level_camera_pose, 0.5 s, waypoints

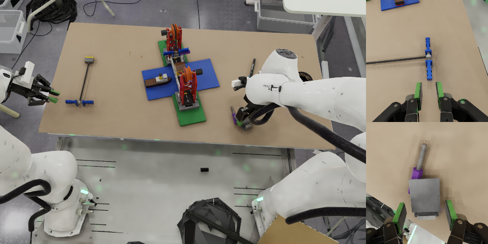R 276 1024 515, -19 96 -22, 83 28 49, 60. L -492 992 597, 76 65 -1, -1 0 -100, 23. Camera 1051, 2 90 44, 100 -2 0
R569756379481596478583528549060 L377748399576565499499500400023

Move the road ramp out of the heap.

R569756379481596478583528549006
